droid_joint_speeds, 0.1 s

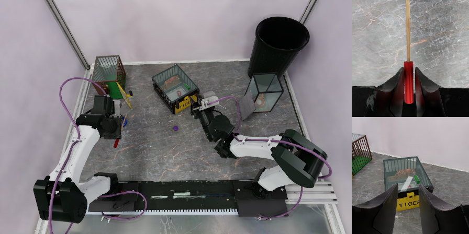R joints 51 83 31 63 31 -6, 322 -46 247, 93 34 17, 34 -94 1, 30. L joints -5 62 48 -53 -1 -3, 212 287 129, 40 -2 -92, -4 -100 0, 14. Camera -176 1 949, 50 4 -86, 0 -100 -4

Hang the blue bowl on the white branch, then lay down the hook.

[0.00, 0.00, 0.00, 0.00, 0.00, 0.00, 0.65, 0.01, -0.03, -0.02, -0.07, 0.02, -0.01, 1.00]
